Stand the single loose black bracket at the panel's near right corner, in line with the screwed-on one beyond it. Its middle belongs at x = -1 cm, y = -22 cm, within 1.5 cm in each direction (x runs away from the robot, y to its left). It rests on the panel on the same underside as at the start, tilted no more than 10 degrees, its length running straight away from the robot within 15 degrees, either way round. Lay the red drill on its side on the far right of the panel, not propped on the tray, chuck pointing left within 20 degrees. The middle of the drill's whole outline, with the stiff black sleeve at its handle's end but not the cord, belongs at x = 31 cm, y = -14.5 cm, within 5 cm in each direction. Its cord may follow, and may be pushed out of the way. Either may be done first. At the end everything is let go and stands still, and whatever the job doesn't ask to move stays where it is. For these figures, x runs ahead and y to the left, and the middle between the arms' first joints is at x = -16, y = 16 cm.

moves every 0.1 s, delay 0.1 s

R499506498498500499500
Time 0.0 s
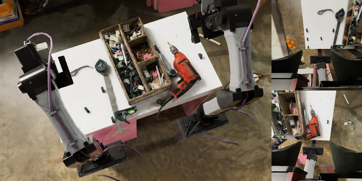C572 R567713374482589542594503535087 L431713324484589542594500534087

R498512497497499497500
R497527493493498493500
R494537490490496490500
R493550485487495485500
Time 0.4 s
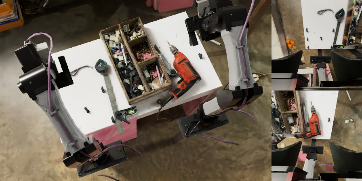C572 R566721372485594532593501538087 L431713324484589542594500534087

R493557483486495482500
R495563483486495480500
R497565485487495479500
R500563489489496482500
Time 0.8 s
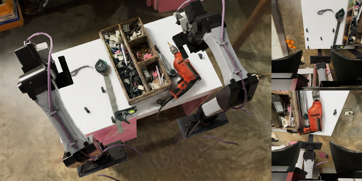C572 R562743365501599514587492548087 L431713324484589542594500534087

R503559492492498485500
R506548497496500490500
R507540499499500493500
R506527501500501495500
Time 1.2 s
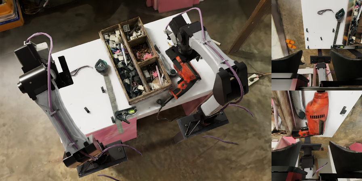C572 R563761364512599507584486552087 L431713324484589542594500534087

R505518501500501497500
R503509501
R503504501
R502502501
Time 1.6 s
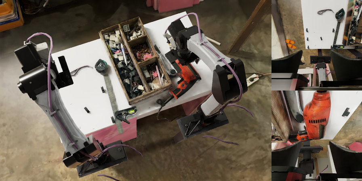C572 R564765363514599506584485552087 L431713324484589542594500534087

R502501501
R502501501
R502501501
R502501501
R502501501
R502501501
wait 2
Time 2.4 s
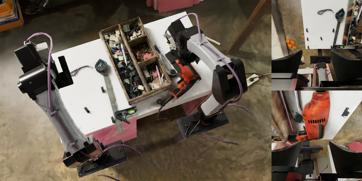C572 R564766364515599507584484552087 L431713324484590542594500534087

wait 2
R500504501
R500508501
R502518501
R503525501
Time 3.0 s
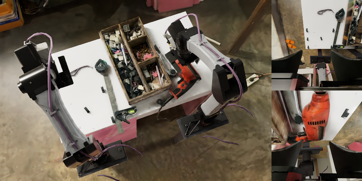C572 R564768365514599509584484552087 L431713324484590542594500534087

R505531500
R507534501
R508531501
R508527500
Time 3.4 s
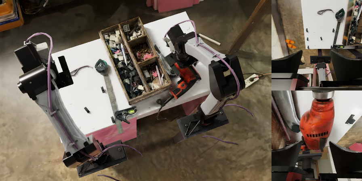C572 R565780365514599508584484551087 L431713324484590542594500534087

R506519500
R505513500
R503506500
R503503500
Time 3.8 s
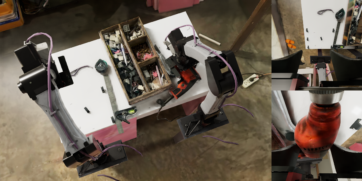C572 R566785365515599507584484551087 L431713324484590542594500534087

R502501500
hold
hold
hold
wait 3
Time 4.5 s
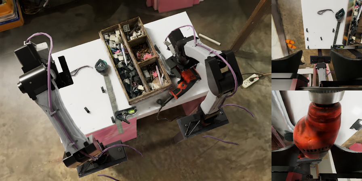C572 R566785365515599507584484552087 L431713324484590542594500534087

hold
hold
R500500500500500500460
R500500500500500500460
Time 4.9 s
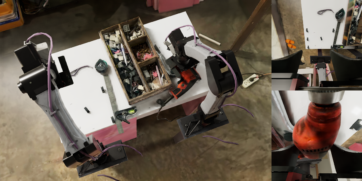C572 R566785365515599507584484552078 L431713324484590542594500534087

R500500500500500499460
R500500500500500499460
R500500500500500499460
R501495501
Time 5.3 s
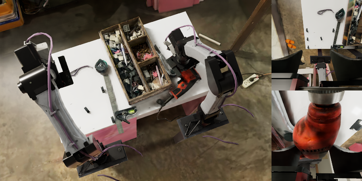C572 R566785365515599507584484552078 L431713324484590542594500534087

R502491502
R504478506502499500490
R507465509503498500490
R509451518505495500490
R504439535511491503490
R499436554515484504490
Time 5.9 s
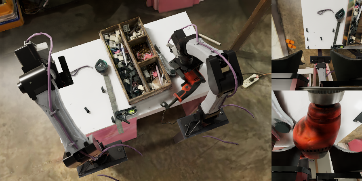C572 R571780363518598498582486555078 L431713324484590542594500534087

R499437559516479504490
R500443560513473502490
R501451560510469500490
R501458562508467499490
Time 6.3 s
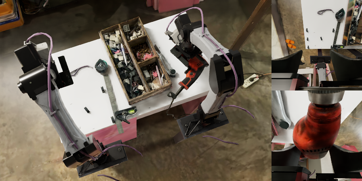C572 R571769379514599509569484570078 L431713324484590542594500534087

R500459564508465499490
R497460567509465500490
R494460571511464500490
R489464577512464501490
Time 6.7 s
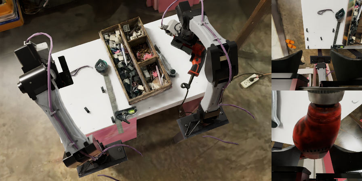C572 R571768395510599510544486589078 L431713324484590542594500534087

R486466581513464501490
R485466585515465501490
R485463589517465502490
R486461586518467502490
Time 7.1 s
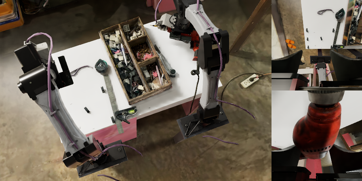C572 R566773413503600507514492599078 L431713324484590542594500534087

R486458585520468502490
R488460571520473502490
R489464556517479502490
R492469541515485502490
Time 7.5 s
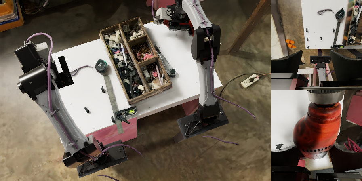C572 R563778430498600509490490599078 L431713324484590542594500534087

R493472535515490502490
R494475533516492502490
R494483533515493502490
R494491532513493502490
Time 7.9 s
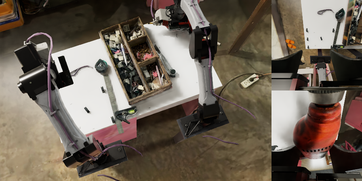C572 R562781432498600509487491599078 L431713324484590542594500534087

R495498530512493501490
R495496529511493501490
R495498527511493501490
R495500528510493501490
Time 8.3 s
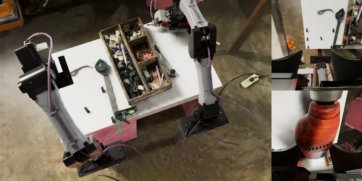C572 R562785433498600509487491599079 L431713324484590542594500534087

R495503527510493501490
R495502526509492501490
R495502526509492501490
R495502526509492501490
R495502526509492501490
R495502526509492501490
R495502526509492501490
R495502526509492501490
R495502526509492501490
R497501513505496501490
R500500500500500500490
R499500501500500500514
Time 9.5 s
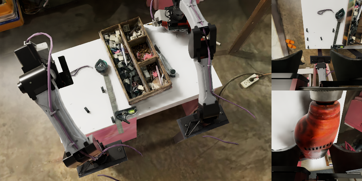C572 R562785433498600510487490599079 L431713324484590542594500534087

R499500503501500500509
R499500503501499500508
R499500503
R500500503
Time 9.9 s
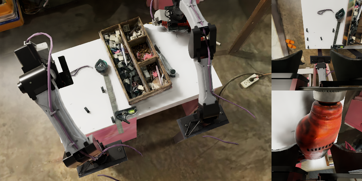C572 R562785433498599510488490599086 L431713324484590542594500534087

R499500503
R499495502502499500500
R500490501
R500476499505500501500
R500460497508500501500
R497438494512503502500
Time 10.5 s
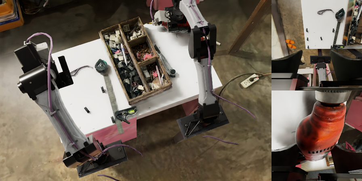C572 R562785433498599510488489599086 L431713324484590542594500534087

R494419491515506502500
R482416484517512503500
R471424477516515504500
R451449467511517506493
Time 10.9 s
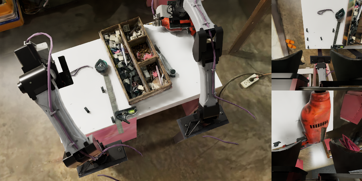C572 R561765428500597524495476597087 L431713324484590542594500534087

R438467464508518508493
R432479459506519510491
R431482456506520512495
R433480452506521514492
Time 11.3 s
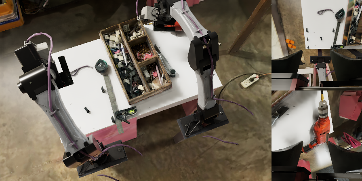C572 R539761416498596528508473596076 L431713324484590542594500534087

R435478450506522515494
R438478446505522516492
R440480443504522516494
R443481440503522517491
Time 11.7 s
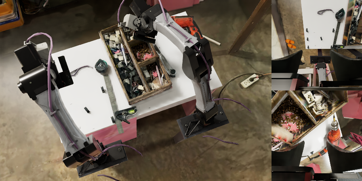C572 R518760399493595531526472592066 L431713324484590542594500534087

R445481438503522518494
R449481434502522518492
R452481432501521519494
R456482430500521520491
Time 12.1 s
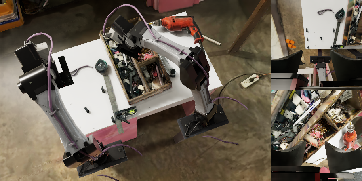C572 R500760378487593533543475587056 L431713324484590542594500534087

R459482429499521520494
R464482426497522520492
R466483425496522521494
R469485426495521521492
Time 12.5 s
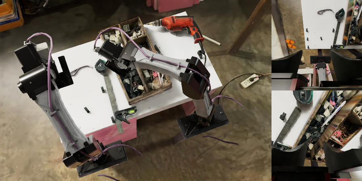C572 R488760353479592533559485579046 L431713324484590542594500534087

R470486429495520520494
R467493438496517517494
R463499447497515515500
R457509460498512511500
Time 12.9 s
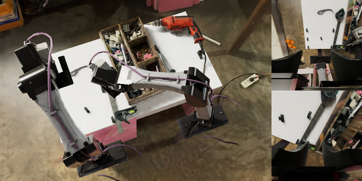C572 R477760331469589533569498572038 L431713324484590542594500534087

R452520469499509506500
R447525474499507504500
R445523474500505505500
R449516476500504506500
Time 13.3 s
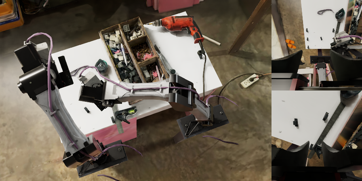C572 R462771322470589534573499568038 L431713324484590542594500534087

R454513477500504505500
R466506483501503504500
R474501487501503505500
R484495492501502504500
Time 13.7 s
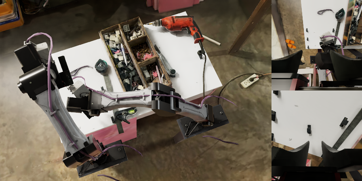C572 R452778317470589534574499567038 L431713324484590542594500534087

R489491495500502504500
R492491496500502504500
R493492496500501503500
R493492496500501503500
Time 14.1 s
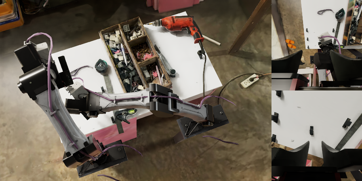C572 R451778316469589535575500567038 L431713324484590542594500534087

R493492496500501503500
R494492496501501503500
R494493496500501503500
R494493496500501503500
R494493495
R494493496
R494493496
R494493496
R494493496
R494493496
R494493496
R496495496
R497496497
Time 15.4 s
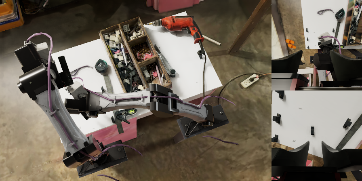C572 R450777316468588535575501566038 L431713324484590542594500534087

R497496497
R497496497
R497496497
R497496497
R497496497
R497496497
R497496497
R498497498
R499498499
hold
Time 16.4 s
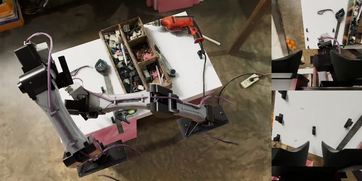C572 R449776315467588535575502566038 L431713324484590542594500534087

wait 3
R499502502
R498505504
R497513508500501500500
R495520512500502500500
R496526514
R498531516500502498500
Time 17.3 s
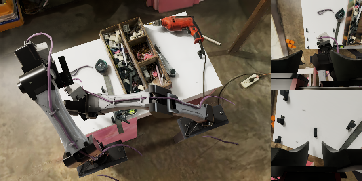C572 R446779316465587535575504566038 L431713324484590542594500534087

R501530516500502497500
R504530513500502496500
R504527509500501497500
R504524507
